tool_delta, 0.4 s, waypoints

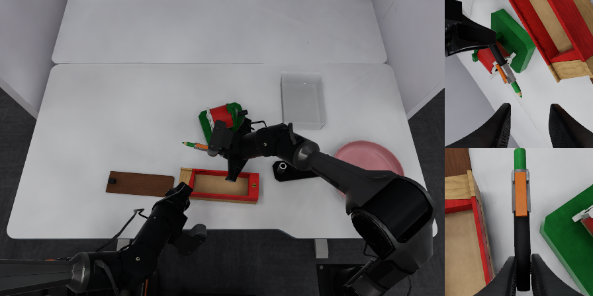R 7 755 324, -44 86 24, 26 -13 96, 11. L -99 697 197, 22 60 77, -58 72 -39, 30. Camera 876, 0 91 41, 100 0 0

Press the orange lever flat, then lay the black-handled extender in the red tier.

R461451489522495495489 L500500500500500500499
